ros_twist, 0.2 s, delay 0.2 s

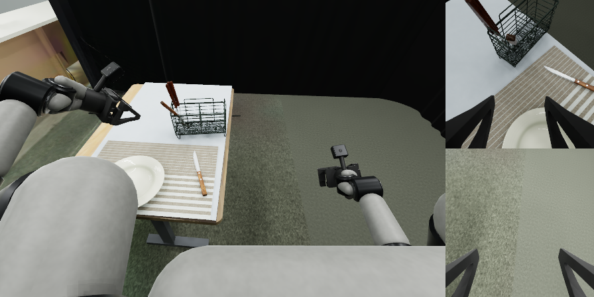R 536 -357 -51, 73 -13 -67, 1 -98 20, 89. L 553 333 218, 51 -53 -68, -73 -68 -1, 55. Base. Camera 63 61 568, 70 1 -72, 0 -100 0

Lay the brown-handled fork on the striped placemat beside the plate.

right_twist: {linear: {x: 0.000, y: 0.000, z: 0.000}, angular: {x: 0.00, y: 0.00, z: 0.00}}
right_gripper: {position: 0.089}
left_twist: {linear: {x: 0.075, y: -0.037, z: 0.040}, angular: {x: 0.65, y: 0.41, z: 0.01}}
left_gripper: {position: 0.055}
cmd_vel: {linear: {x: 0.000, y: 0.000}, angular: {z: 0.00}}
